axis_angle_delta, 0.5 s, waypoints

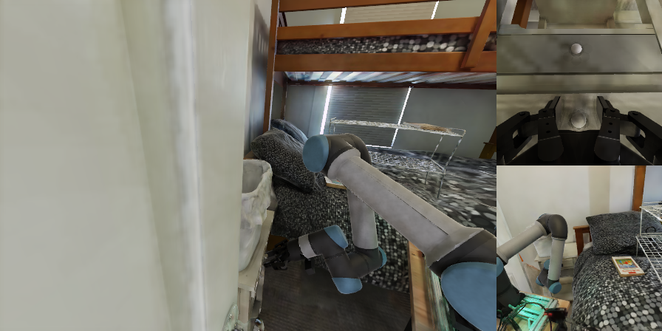R 541 53 -146, 73 33 -60, -41 91 0, 43. Camera 260 558 456, 59 -73 -34, -77 -63 4

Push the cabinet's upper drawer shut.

position: 0.7 0.3 0.0; rotation: -0.04 -1.00 -0.01 0.8
